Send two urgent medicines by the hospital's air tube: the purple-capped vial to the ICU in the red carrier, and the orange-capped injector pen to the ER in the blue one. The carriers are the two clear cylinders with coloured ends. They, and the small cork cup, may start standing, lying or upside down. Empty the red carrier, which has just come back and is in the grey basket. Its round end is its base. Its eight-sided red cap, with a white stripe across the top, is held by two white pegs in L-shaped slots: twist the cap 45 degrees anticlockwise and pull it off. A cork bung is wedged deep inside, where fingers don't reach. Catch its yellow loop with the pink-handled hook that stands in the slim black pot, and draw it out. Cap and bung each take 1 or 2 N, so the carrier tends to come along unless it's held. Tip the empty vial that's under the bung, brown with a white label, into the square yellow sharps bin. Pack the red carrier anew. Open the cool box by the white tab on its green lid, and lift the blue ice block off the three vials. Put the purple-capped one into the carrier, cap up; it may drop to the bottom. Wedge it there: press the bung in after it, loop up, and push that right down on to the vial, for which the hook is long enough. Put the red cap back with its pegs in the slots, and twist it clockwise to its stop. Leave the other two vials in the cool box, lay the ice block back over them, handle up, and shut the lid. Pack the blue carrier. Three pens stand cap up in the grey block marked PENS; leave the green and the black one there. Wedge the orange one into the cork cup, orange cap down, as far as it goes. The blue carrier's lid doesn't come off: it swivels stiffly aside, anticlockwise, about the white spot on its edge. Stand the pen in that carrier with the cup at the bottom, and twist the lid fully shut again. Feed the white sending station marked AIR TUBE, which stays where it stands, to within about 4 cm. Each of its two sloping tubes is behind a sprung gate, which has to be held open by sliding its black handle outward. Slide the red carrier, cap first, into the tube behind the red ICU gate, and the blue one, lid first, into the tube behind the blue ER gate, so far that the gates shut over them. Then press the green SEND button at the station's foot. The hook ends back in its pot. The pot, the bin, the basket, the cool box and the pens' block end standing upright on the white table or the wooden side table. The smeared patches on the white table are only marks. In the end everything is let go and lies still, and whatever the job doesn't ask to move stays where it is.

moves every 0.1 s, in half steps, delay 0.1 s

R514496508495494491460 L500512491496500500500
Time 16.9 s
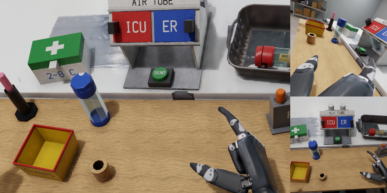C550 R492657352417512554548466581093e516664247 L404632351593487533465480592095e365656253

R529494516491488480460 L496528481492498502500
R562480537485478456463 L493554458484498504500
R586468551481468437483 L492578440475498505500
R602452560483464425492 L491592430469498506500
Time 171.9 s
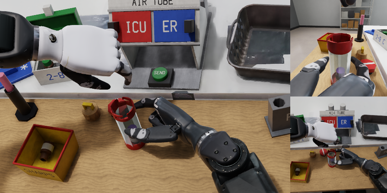C550 R456662370401510500500502600041e518654286 L457635375515597521598483508026e370578347

L409464578476432465500
L388480578480434472500
L382488575483440477500
L376506569484444484500
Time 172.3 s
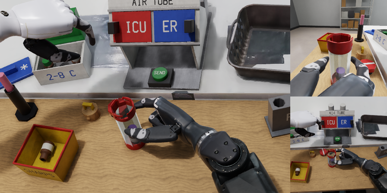C550 R456662370401510500500502600041e518654286 L442627390530594516579466551026e357580341

L372514569486444487500
L373528564486446487500e453532465
L376536560489450488500e462538469
L376554553486450487500
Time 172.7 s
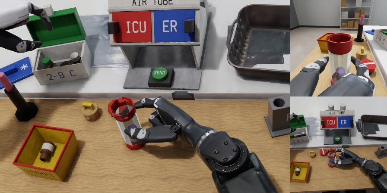C550 R456662370401510500500502600041e518654286 L417629406535591521547464580027e348584334

L375562551486450487500
L380570548488452486500
L385574544488452486500
L392588537487450484500
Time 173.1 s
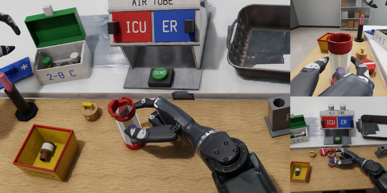C550 R456662370401510500500502600041e518654286 L397638415536590525518467593027e345591331

L407596534486450483500
L422608528484448479500
L435610523484448475500
L459588513488460479500
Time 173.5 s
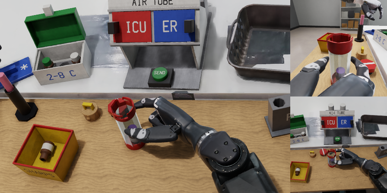C550 R456662370401510500500502600041e518654286 L379655423538587531480475595027e347601331

L478566505491472484500
L492532502495488491500
L498512501
L499502498
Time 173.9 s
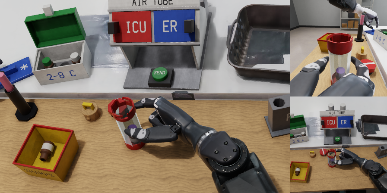C550 R456662370401510500500502600041e518654286 L374665425541585533463482591027e352609332

hold
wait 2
L504510503
L506516506500498500500
L507520505
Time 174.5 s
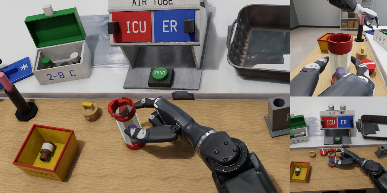C550 R456662370401510500500502600041e518654286 L374666426541585534463482591027e352610332

L508514502
L504512503
L502512503
L507514505
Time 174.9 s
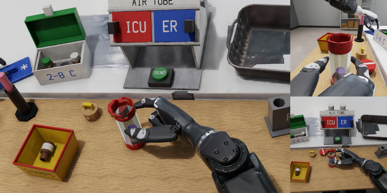C550 R456662370401510500500502600041e518654286 L375668427541585534462483591027e355612333

L509516504
L506510503500500500471
L503504501500500500471
L500502500501500502491
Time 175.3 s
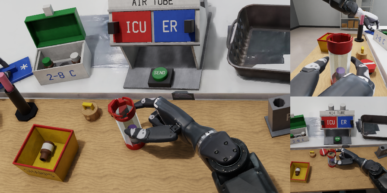C550 R456662370401510500500502600041e518654286 L376670427541585533461483591010e357613334

L500502500499500503493
L498500501501500502493e500492504
L500500500500500500493
hold
hold
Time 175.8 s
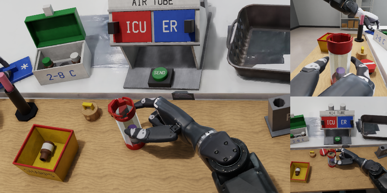C550 R456662370401510500500502600041e518654286 L377670427541585534462482591010e357612334

hold
hold
L499488498500502500493
L498474497
L502438487500512496493
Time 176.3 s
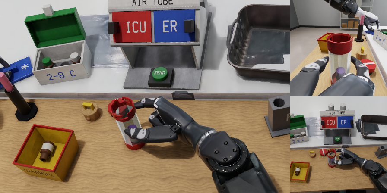C550 R456662370401510500500502600041e518654286 L377669427541585533462483591010e356611334

L506408483501520493493
L520386478502528492493
L535384472503532494493
L557416480505530497493
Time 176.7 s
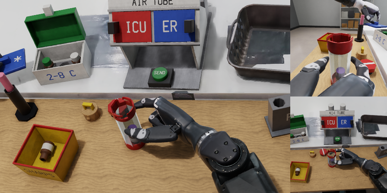C550 R456662370401510500500502600041e518654286 L380655422549584525476486596010e348602332

L568450490505522502493
L574474493504518503493
L578498500502514503493
L577514510502510503493
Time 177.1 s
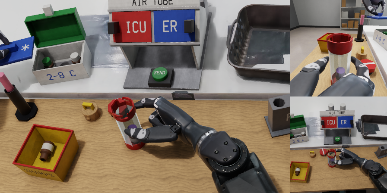C550 R456662370401510500500502600041e518654286 L392646419552583520489483598010e347596332

L576522513502508503493
L554514511501506502493
L542512513
L534514515501502502493
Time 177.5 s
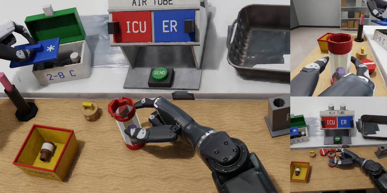C550 R456662370401510500500502600041e518654286 L404650421551584517495483598010e354599337

L535514513e532500521
L534512508e529498518
L526506510
L519502510
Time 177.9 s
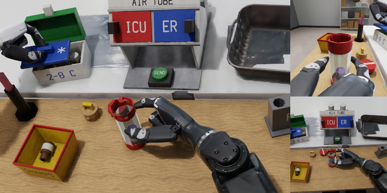C550 R456662370401510500500502600041e518654286 L409653422550585516496484599010e358600340

L516500507
L513500507502502499493
L514502508
L516504507
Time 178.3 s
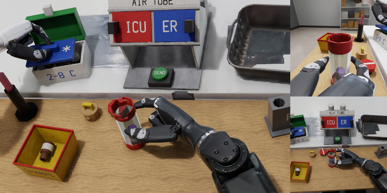C550 R456662370401510500500502600041e518654286 L411654424550585517496483598010e361601341

L517504506
L514500504e512492509
L506496503e508488507
L503492505
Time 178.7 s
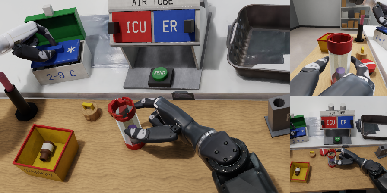C550 R456662370401510500500502600041e518654286 L413656424550585516496484599010e363601342

L503492505
L502492503
L502494503
L501496502
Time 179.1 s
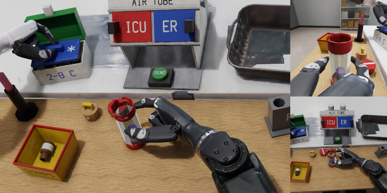C550 R456662370401510500500502600041e518654286 L413655424550585516496483598010e363600342

hold
hold
hold
L501504502
L501508502499502498493
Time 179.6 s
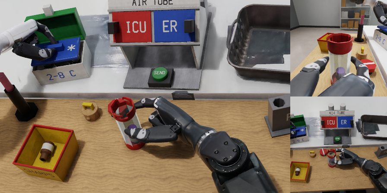C550 R456662370401510500500502600041e518654286 L413655425550585517496483598010e364601342

L501514502
L502520499
L503522496
L502518495
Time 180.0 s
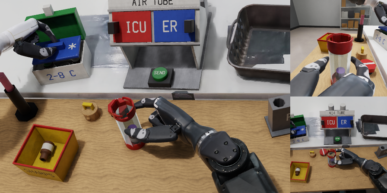C550 R456662370401510500500502600041e518654286 L414656426551584517497482598010e365601343

L500518496
L498516497
L500514496
L500512496
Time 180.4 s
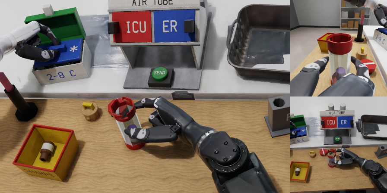C550 R456662370401510500500502600041e518654286 L414657426552584517497482598010e365602343

L500512496
L500512496
L500512496
L500510496
L500510496
L500510496
L500508496
L500508496
L500502496
L499496494
L497500495
L497502495
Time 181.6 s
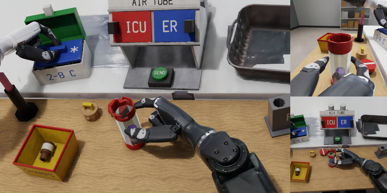C550 R456662370401510500500502600042e518654286 L414658425551584517497482598010e365603342

L497502499
L496506500
L496506500
L496506500
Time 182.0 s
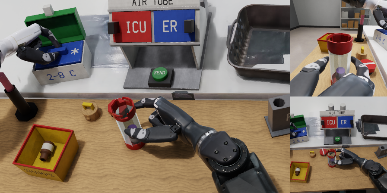C550 R456662370401510500500502600042e518654286 L414658425552584516497482598010e365603342

L497506499
L497506499
L497506499
L497506499
L497504499
L497504499
L496504497
L496502497
L494502497
L494500497
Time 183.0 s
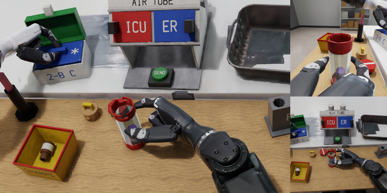C550 R456662370401510500500502600042e518654286 L414658425552584517497482598010e365603342

L494500497500500500522
L495502498500500500522
L495502498500500500515
L495494503500498500505
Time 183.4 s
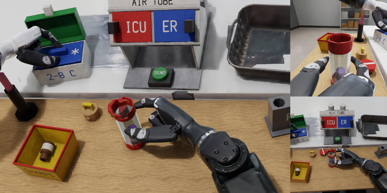C550 R456662370401510500500502600042e518654286 L414660424552584516497483598023e365604342

L495494503
L499494503
L499494503
L499496503
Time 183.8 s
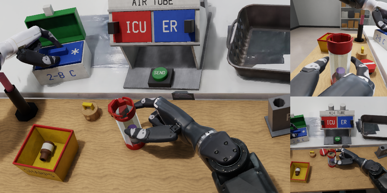C550 R456662370401510500500502600042e518654286 L414659424552584516497483598024e364603342

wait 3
L496488500
L492478498
L488450500
L489430501
L494410510
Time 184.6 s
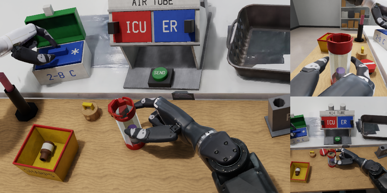C550 R456662370401510500500502600042e518654286 L412655423551585515497484599024e362600342

L499402514
L506404519499502503540
L511410524494504506540
L514432524484504511540
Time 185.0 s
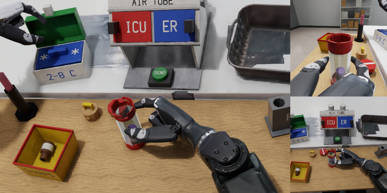C550 R456662370401510500500502600042e518654286 L411640425550586512498487599051e360590342

L511454524477504517531
L517476518480504513520
L517488514487504510508
L509496509494502506500
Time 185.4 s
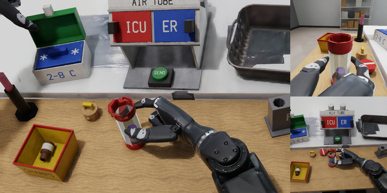C550 R456662370401510500500502600042e518654286 L412633428542591498500502600087e368582347

L505500504
L504500503
hold
L504500500
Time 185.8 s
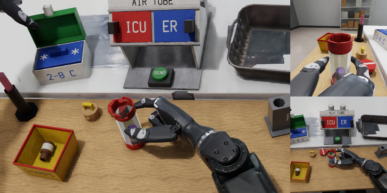C550 R456662370401510500500502600042e518654286 L412633428541591496500504600088e371582348

L504500500
hold
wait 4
L500508504
L499516510
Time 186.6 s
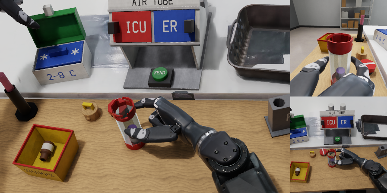C550 R456662370401510500500502600042e518654286 L413633428540591496501504600088e372582348

L496530509
L494544506
L493536488497500499500
L496522472496502500500
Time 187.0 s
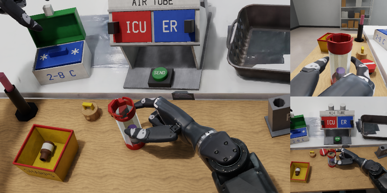C550 R456662370401510500500502600042e518654286 L413637430540591496502504600088e374584349

L493502458493506499500
L488492450492506498500
L487492441489510497500
L486492434487514498500
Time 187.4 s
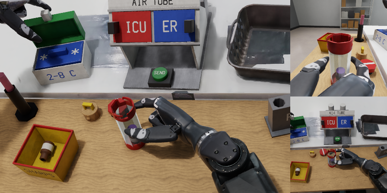C550 R456662370401510500500502600042e518654286 L413638422540591491507507600088e367583346

L485502433485514497500
L485512433483514498500
L487524439483516498500e473492485
L487536441483516498500
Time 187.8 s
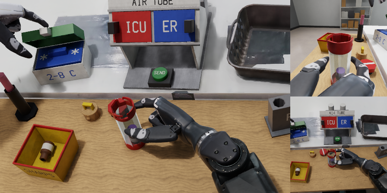C550 R456662370401510500500502600042e518654286 L412638409539589478518516597088e360581343

L486544450484516500500
L487546459486514499500
L487546473487510498500
L489544481488506500500
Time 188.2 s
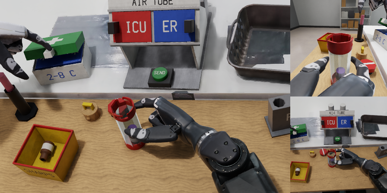C550 R456662370401510500500502600042e518654286 L410646400537586465530525592088e358583342

L494538485491504500500
L495532487493504499500
L495504491
L497482495
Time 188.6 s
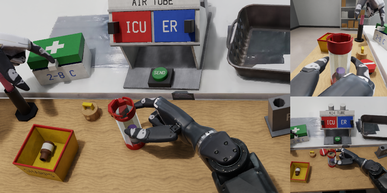C550 R456662370401510500500502600042e518654286 L409651398536584460532529590088e359585342

L499462498
L499450503
L497464504
L497484502
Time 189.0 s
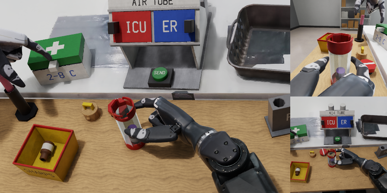C550 R456662370401510500500502600042e518654286 L409646398535584459533530590088e358583342

L499496498
hold
hold
hold
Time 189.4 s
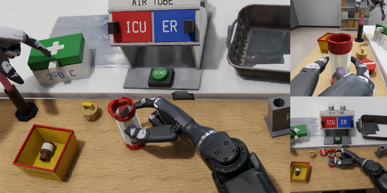C550 R456662370401510500500502600042e518654286 L409644398535585460533529590088e358581342

hold
hold
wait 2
L497510511
L497520520
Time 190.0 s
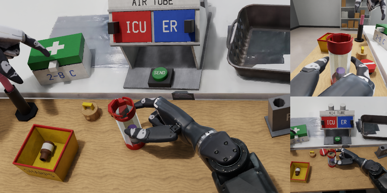C550 R456662370401510500500502600042e518654286 L408644398536584460532529590088e358582342

L499520519
L506520510
L502520508
L503520505
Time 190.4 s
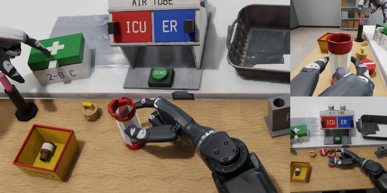C550 R456662370401510500500502600042e518654286 L408647401536584460532530590088e360584343

L503518505
L503512505
L504512503
L503516501
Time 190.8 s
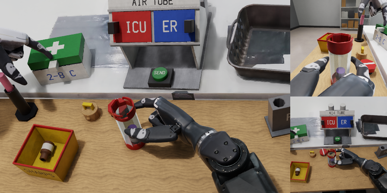C550 R456662370401510500500502600042e518654286 L408650402536584460532530590089e362586344

L503516501
L503512501
L503508501
L503506501
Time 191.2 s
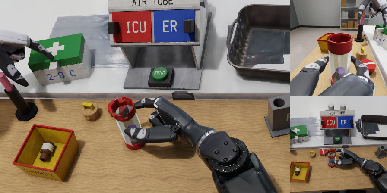C550 R456662370401510500500502600042e518654286 L408651402537584459532530590089e362587344

L503506501
L504506500
L504506500
L502506499
L502504499
L502504499
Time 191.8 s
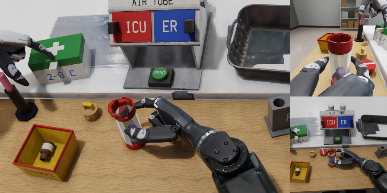C550 R456662370401510500500502600042e518654286 L408651402537584460532529590089e363588344

L503492496
L503480496501502502500
L523472483514516504465
L541468475525526504465
